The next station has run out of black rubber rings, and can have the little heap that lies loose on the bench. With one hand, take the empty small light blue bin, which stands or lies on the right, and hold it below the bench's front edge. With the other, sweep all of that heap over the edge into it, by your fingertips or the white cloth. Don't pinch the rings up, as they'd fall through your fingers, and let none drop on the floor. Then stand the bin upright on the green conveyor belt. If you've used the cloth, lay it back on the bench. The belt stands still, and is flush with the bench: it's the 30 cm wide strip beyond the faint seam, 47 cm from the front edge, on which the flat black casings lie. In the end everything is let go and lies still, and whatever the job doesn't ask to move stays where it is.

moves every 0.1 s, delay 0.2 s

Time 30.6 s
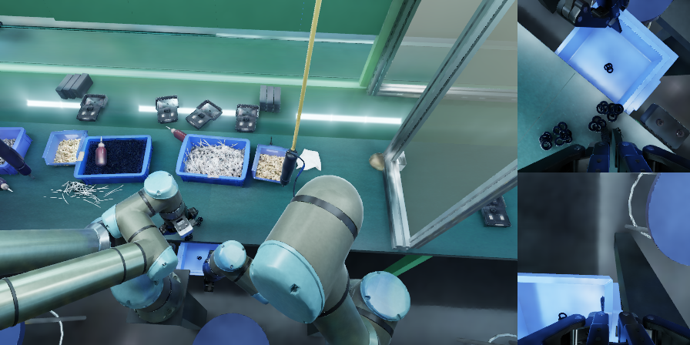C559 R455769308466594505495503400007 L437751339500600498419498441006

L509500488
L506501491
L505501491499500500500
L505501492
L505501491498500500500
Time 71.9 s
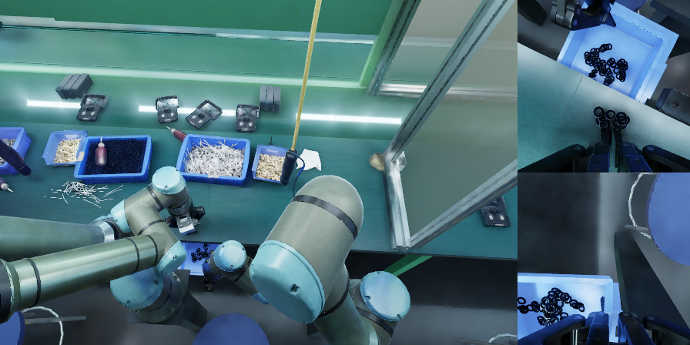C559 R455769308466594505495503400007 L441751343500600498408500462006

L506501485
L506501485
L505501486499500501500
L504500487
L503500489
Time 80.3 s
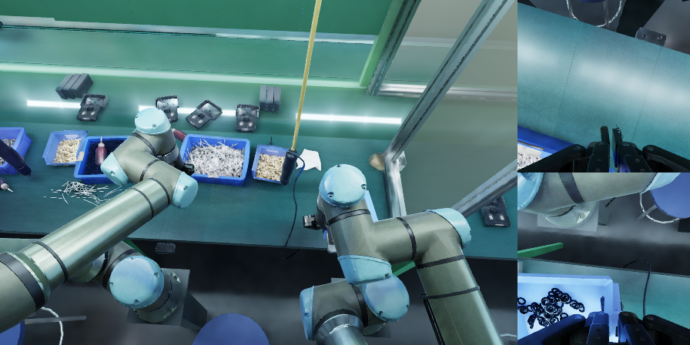C559 R547691322513598512401513501007 L434723370500600500402500478006

R502498500
hold
hold
hold
R499499503
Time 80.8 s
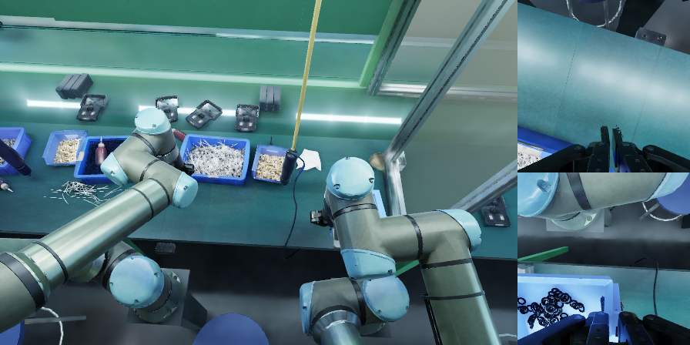C559 R549690322514598512401514504007 L434723370500600500402500478006

R497497513
R495493527501499501493
R494490543502499502493
R492489557502498503493
R492491572502498503493
R492494584502497503493
R495500595503498503493
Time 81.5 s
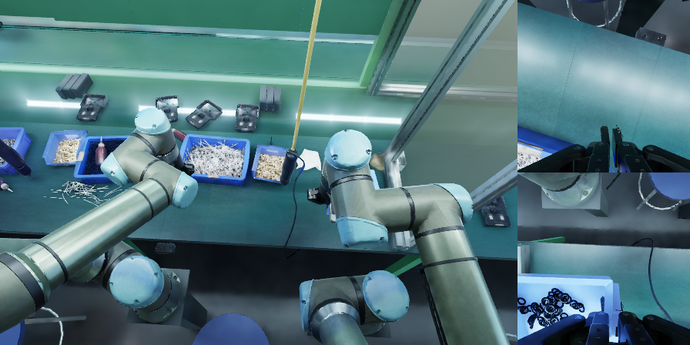C559 R546686343511598515401511502007 L434723370500600500402500478006

R497507603504497503493
R501516610504497503493
R504525614504496503493
R509536614504497503493
R513546611505496502493
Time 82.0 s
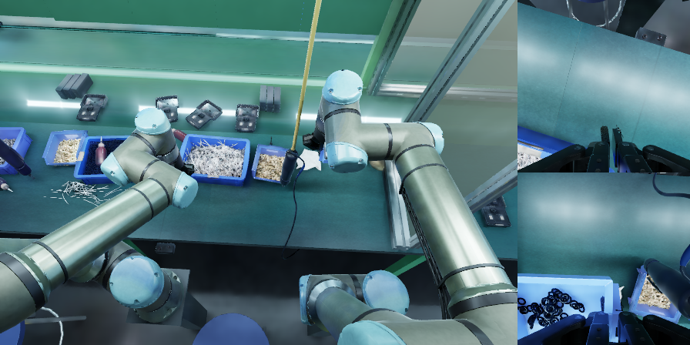C559 R547689390506598521400506498007 L434723370500600500402500478006

R517554606505497502493
R519560598505496502493
R521565588504497502493
R522566576504497501493
R521564565504497501493
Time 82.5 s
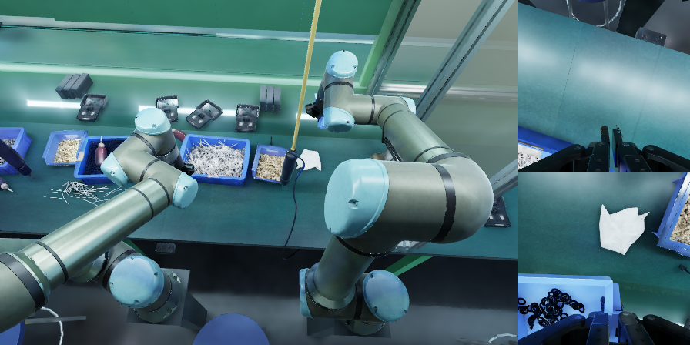C559 R556714437501596529400504493007 L434723370500600500402500478006

R519559552504497500493
R516551540503498500493
R513539528
R508524516
R503510506
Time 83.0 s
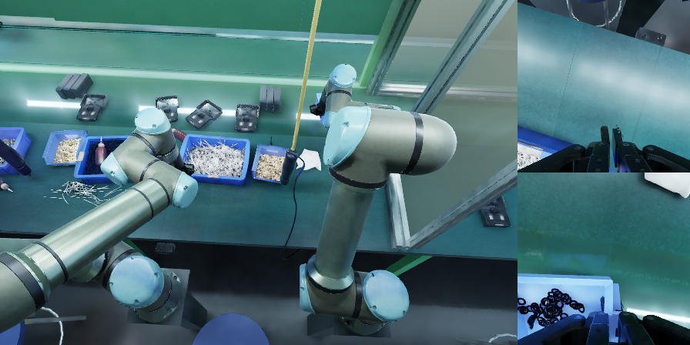C559 R565739460500594534401504490007 L434723370500600500402500478006

R501502501
R500500501
hold
hold
hold
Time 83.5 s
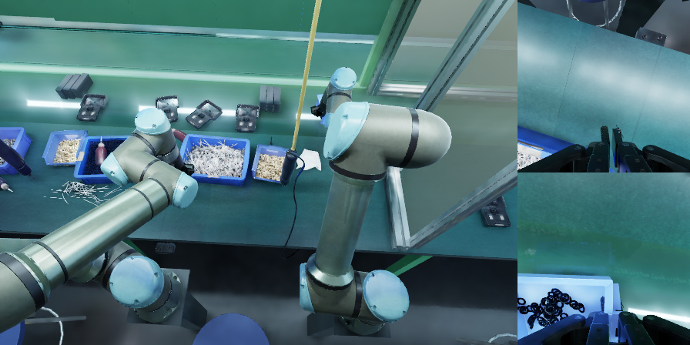C559 R566741461500594534401504490007 L434723370500600500402500478006

hold
R500505499
R500510499
R500513499
R500513500
R500508500500499500540
R500504500500499500540
R500501500500500500540
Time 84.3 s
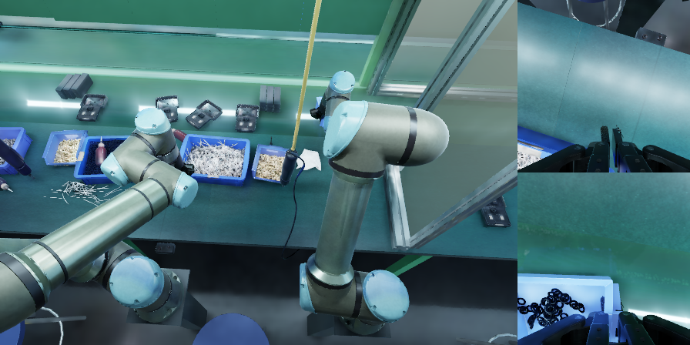C559 R566746461500594534401504490007 L434723370500600500402500478006

R501501500500500500527
R501495498500500500515
R501489496
R500484494
R500483494
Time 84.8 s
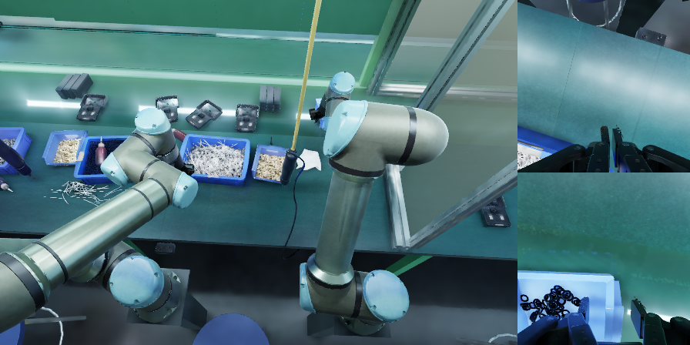C559 R566745461500594534401504489048 L434723370500600500402500478006

R500483494
R501483494
R501483494
R501483494
R500483494
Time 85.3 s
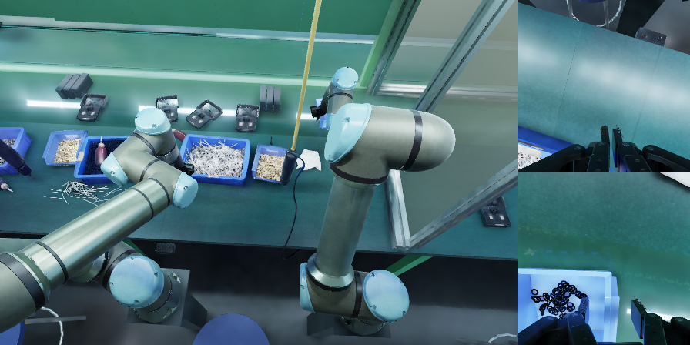C559 R566738458500594534401504489048 L434723370500600500402500478006

R500483495
R500483494
R500483494
R500489496
R500495499
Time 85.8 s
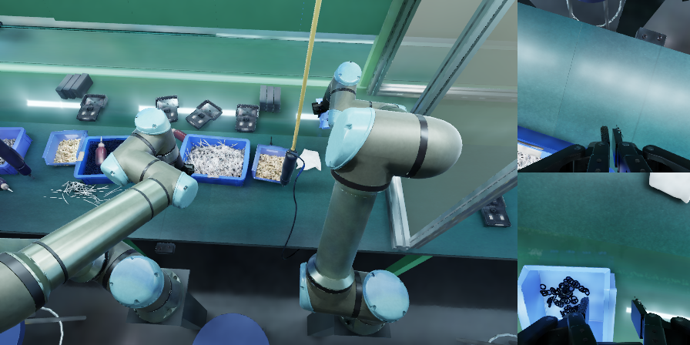C559 R566731455500594534401504489048 L434723370500600500402500478006

hold
hold
hold
hold
hold
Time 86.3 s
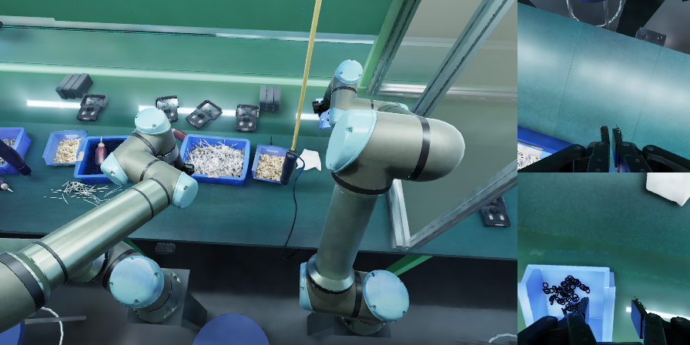C559 R566730455500594534401504489048 L434723370500600500402500478006

hold
hold
hold
hold
hold
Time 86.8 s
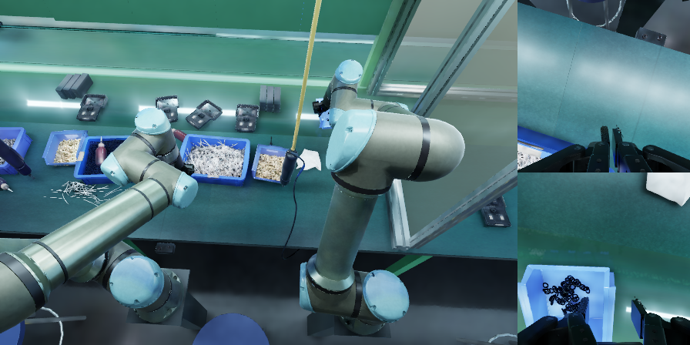C559 R566730455500594534401504489048 L434723370500600500402500478006

hold
hold
hold
hold
hold
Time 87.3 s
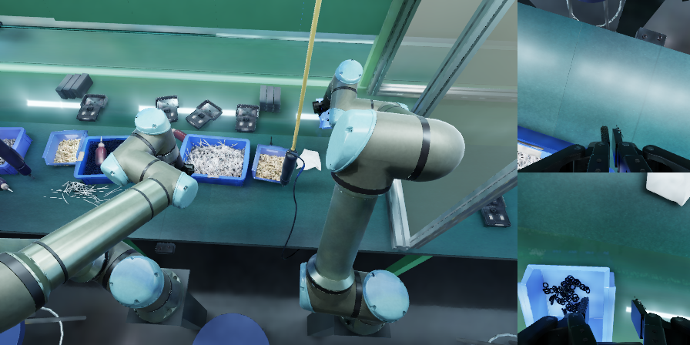C559 R566730455500594534401504489048 L434723370500600500402500478006

done
